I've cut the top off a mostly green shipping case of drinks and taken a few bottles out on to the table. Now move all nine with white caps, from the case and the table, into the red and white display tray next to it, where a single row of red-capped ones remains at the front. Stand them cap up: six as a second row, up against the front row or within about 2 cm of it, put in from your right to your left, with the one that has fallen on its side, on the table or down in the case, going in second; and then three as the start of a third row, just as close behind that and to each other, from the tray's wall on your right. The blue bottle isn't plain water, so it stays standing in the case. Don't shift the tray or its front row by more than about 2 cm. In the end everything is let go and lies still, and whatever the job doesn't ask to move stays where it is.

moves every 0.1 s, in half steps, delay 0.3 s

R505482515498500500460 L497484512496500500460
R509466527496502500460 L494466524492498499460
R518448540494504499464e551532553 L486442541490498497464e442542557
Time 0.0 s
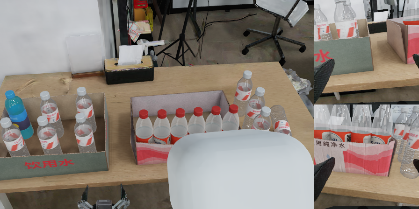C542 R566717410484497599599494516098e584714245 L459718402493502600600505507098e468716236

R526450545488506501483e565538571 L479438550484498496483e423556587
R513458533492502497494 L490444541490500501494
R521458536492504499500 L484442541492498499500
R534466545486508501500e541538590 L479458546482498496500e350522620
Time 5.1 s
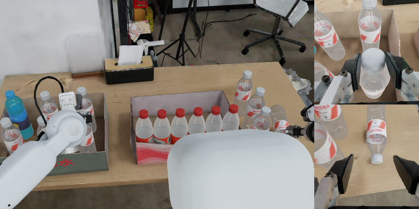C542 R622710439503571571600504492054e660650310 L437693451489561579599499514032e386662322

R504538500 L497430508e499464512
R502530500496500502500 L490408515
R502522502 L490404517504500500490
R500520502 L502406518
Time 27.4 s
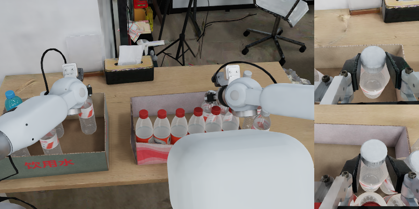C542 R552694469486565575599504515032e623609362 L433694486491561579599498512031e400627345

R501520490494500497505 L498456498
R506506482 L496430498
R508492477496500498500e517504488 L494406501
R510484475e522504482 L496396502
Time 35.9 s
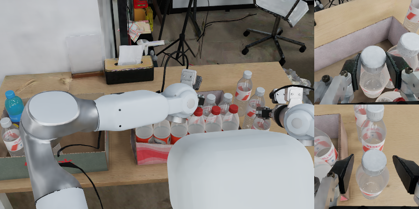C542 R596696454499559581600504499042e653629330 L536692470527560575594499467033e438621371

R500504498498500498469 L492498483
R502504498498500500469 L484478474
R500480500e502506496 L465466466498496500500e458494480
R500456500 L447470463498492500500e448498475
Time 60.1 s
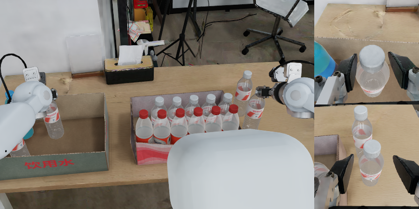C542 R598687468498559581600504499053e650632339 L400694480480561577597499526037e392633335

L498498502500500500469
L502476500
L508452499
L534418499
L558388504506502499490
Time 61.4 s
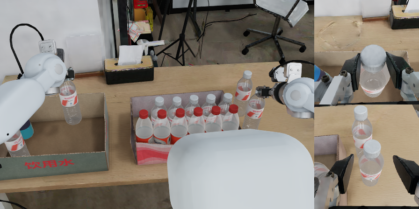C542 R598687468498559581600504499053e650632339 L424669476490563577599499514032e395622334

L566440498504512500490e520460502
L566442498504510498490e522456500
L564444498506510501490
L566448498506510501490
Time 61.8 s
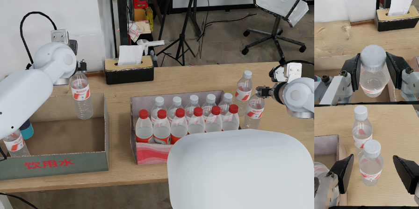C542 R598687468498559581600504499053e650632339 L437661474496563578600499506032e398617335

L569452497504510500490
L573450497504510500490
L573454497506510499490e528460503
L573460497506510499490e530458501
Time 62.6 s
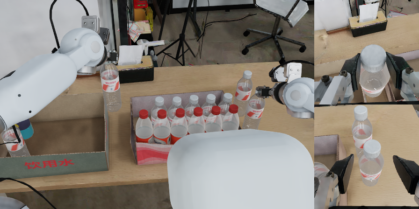C542 R598687468498559581600504499053e650632339 L466650471507562578600499491032e407605338

L565496496
L555500497e527482513
L530494501e518482504
L520494502
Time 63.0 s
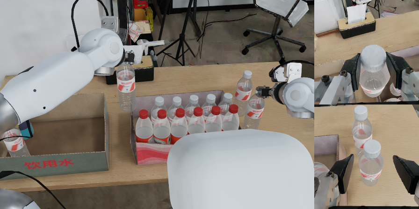C542 R598687468498559581600504499053e650632339 L478650470510562578599499488032e411602341

L520494504
L518494502
L514496501
L512496503
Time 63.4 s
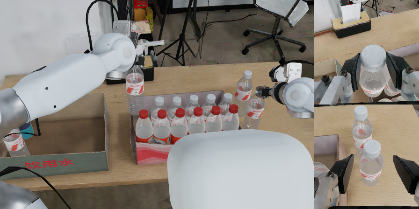C542 R598687468498559581600504499053e650632339 L485653469510562578599499488032e415600343

L510494503
L508496503
L506494505
L506498505
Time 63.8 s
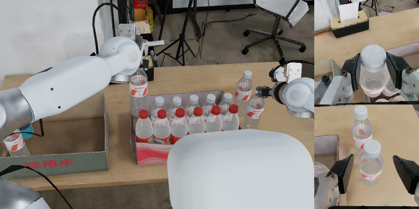C542 R598687468498559581600504499053e650632339 L487655469510562578599500488032e416600344

L504498504
L502498504
L501498506
L499494506
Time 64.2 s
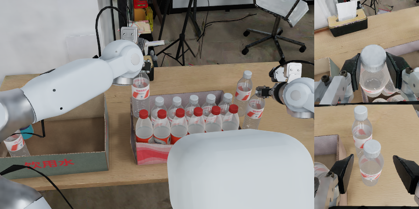C542 R598687468498559581600504499053e650632339 L489658468510562578599499487032e416601345

L499488506
L499484506
L499484506
L499484506
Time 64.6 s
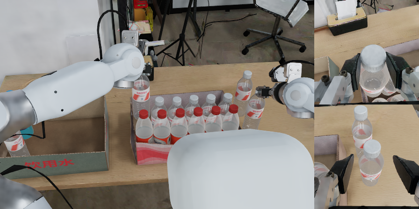C542 R598687468498559581600504499053e650632339 L489660468510563577599499487032e416601345

L499484506
L499484506
L499484506
L500486504
L500488504
L500490502
L500494502
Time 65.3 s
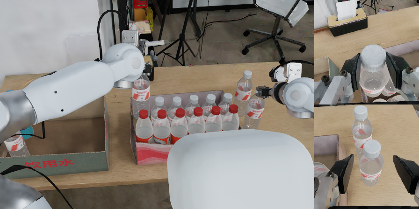C542 R598687468498559581600504499053e650632339 L489659469510562578599499488032e416601345

hold
hold
hold
hold
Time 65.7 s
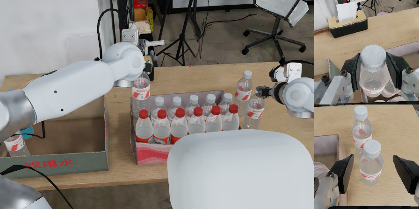C542 R598687468498559581600504499053e650632339 L489658469510561578599499488032e416601345

R499512514 L500518498
R499524528 L500540498
R502538540 L499566494498496500490
R503544549 L497578494
R504542543 L501580492496496502490
R503534534 L501578492e492542525
R502520520498500498460 L501578492498496502490e492546525
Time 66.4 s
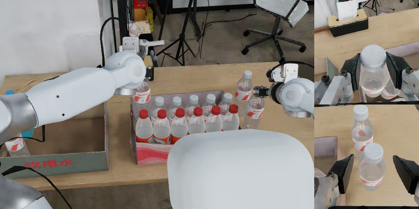C542 R598691474498559581600504499053e648631343 L489664469509560580599499490032e416604347

R501508510498500498460 L503578492
R500502504500500500460 L503574492498498500490
R500502502500500500469 L501570492498496500490
R500500502500500500469 L501560492
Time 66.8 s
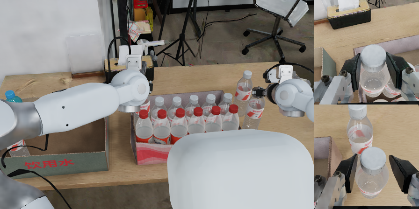C542 R599697480499560580600503499037e645631348 L489678469506560580600499493032e415610351

R500500502500500500469 L503552490
R498478502 L503540494498500502490e499526512
R498456504 L503534494e499524512
R495430510 L505522494498500500522
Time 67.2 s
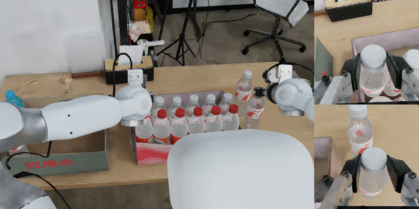C542 R598697480499560580600503499032e645631348 L489689468504560580600498496032e416615355

R490404517506498501490 L500510496498498500522
R488394521508498501490 L502506496498500500519
R484398521506498501490 L501516494496500500506
R482402520506496501490 L501518492
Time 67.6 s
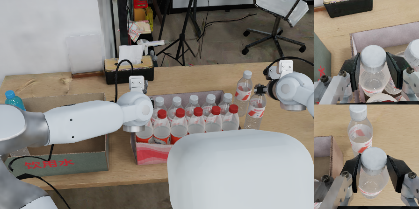C542 R598690479498562578600503500032e644628348 L489692469504560580600499497047e416617356

R480400522506494501490 L501518492
R486426517506496503490 L501520490
R476430518506498503490 L497506486
R464430519504496500490 L494488481
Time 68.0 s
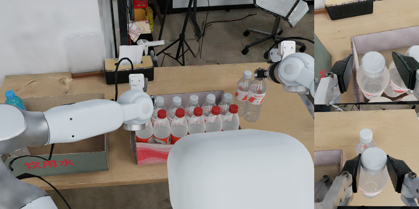C542 R595677481497562578600502502032e643625349 L489691469504560580600498497052e416617356

R456414522506494501490 L492476481
R450422521508496501490e469456513 L476466474500498502500
R446438521510496501490e467456513 L459462466498494502500
R458456516508496499490 L464474474e470502473
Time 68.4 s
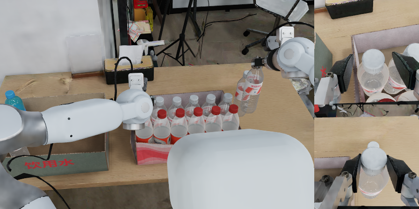C542 R590667484494562578600503505032e639620351 L489689467504560580600498497052e414616354

R456464514508498501490 L460482478500494500500e466512473
R444468517510498501490 L449490471498492500500
R426480515508496501490 L437494470498492500500
R422494513506496501490 L432494473498492500500
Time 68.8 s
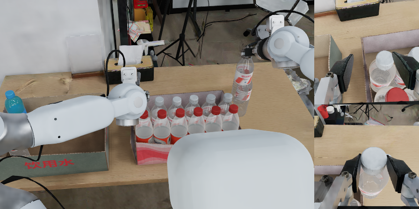C542 R581659487492559580600503508032e633614355 L481681463500560580600499501052e409614348

R431512509502494500490 L428504473498490500500
R437524506498494500490e466488523 L428506475498490500500e460528460
R455538506498496502490e474494520 L428512475498492502500e459532462
R469546507498496500490 L430514475496492500500
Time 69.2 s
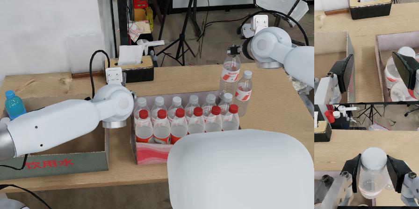C542 R569659489490557582599503510032e629612359 L470678458496560580600499506052e402616341

R489554505 L430516475496492500500
R496554504 L430514477498490500500
R502544502 L430516477498490500500
R504538502 L430518477496492500500e470536461
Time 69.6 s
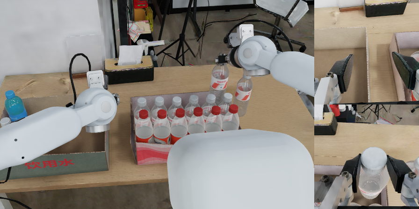C542 R561669489488559579599503513032e624613363 L456678455491560580599499512052e395621333

R506528505 L430518477496492500500e470540459
R504520504 L430518477498490500500
R502514504500500502490 L432520477498492500500
R500508504 L432520477498492500500
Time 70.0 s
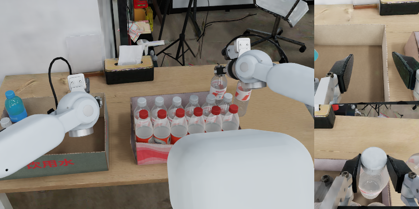C542 R562681489488560579599503514032e625616365 L440679451485560579598499520052e389626324

R501504506 L430518477498492500500
R501500506 L432518477496492500500
R501500506 L432518477496492500500
R499498506 L432516479498492500500
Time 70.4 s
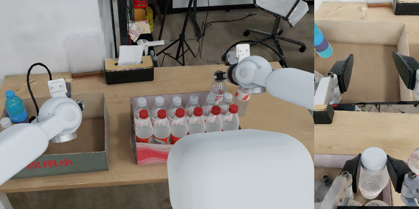C542 R562686489487561578599503514032e625618365 L426680448480560578597499526052e385631316

R498500504 L430518477498490500500e488534463
R498500504 L430518477498490500500e489534465
R497494506 L432518477498490498500
R499490506 L432518477496492498500
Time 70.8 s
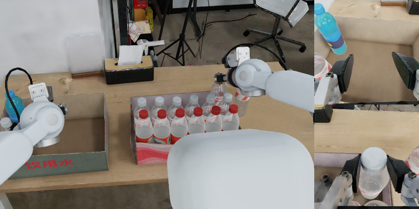C542 R562688489487561578599503514032e625619366 L414681445476560576595499531052e383635309

R499486506 L434516480496492500500
R499484506 L436512480498490500500
R499484506 L448512481
R497484506 L455514484
